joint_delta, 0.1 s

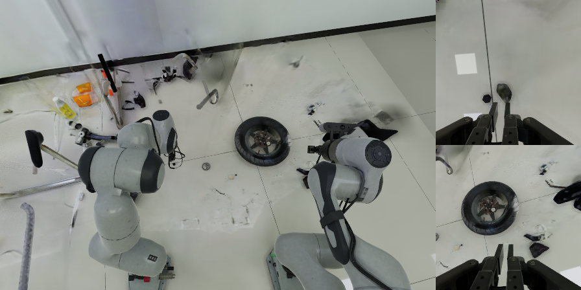R joints -3 -64 -10 -161 -4 126 -6, 353 -370 396, 49 1 -87, -4 -100 -3, 10. L joints -16 18 7 -134 -8 151 -100, 502 233 43, -2 -1 -100, 99 15 -2, 14. Camera -99 34 1256, 48 -3 -88, -1 -100 2

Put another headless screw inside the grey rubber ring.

R500500500500500500500499 L494516507501506525481501
